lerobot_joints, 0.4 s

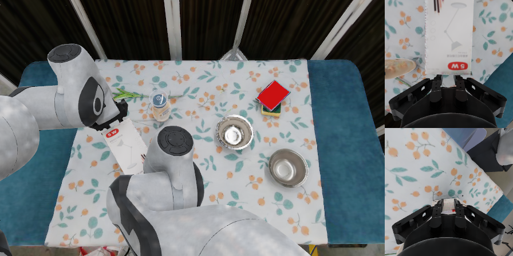R joints 53 9 -7 -141 35 152 113, 337 120 96, -10 26 -96, -59 77 27, 30. L joints 1 13 1 -130 -5 138 103, 515 267 102, -8 -6 -99, -63 78 1, 30. Camera 224 -1 843, 37 2 -93, 7 -100 1
{"right_j1.pos": 52.6, "right_j2.pos": 9.2, "right_j3.pos": -7.3, "right_j4.pos": -140.6, "right_j5.pos": 35.1, "right_j6.pos": 151.6, "right_j7.pos": 112.8, "right_grip.pos": 35, "left_j1.pos": 1.4, "left_j2.pos": 13.5, "left_j3.pos": 1.4, "left_j4.pos": -129.8, "left_j5.pos": -5.2, "left_j6.pos": 138.4, "left_j7.pos": 102.8, "left_grip.pos": 35}

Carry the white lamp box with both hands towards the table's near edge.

{"right_j1.pos": 48.0, "right_j2.pos": 4.3, "right_j3.pos": -9.5, "right_j4.pos": -144.6, "right_j5.pos": 34.2, "right_j6.pos": 147.1, "right_j7.pos": 96.2, "right_grip.pos": 35, "left_j1.pos": -1.7, "left_j2.pos": 7.5, "left_j3.pos": 0.2, "left_j4.pos": -138.4, "left_j5.pos": -7.8, "left_j6.pos": 141.6, "left_j7.pos": 89.4, "left_grip.pos": 35}
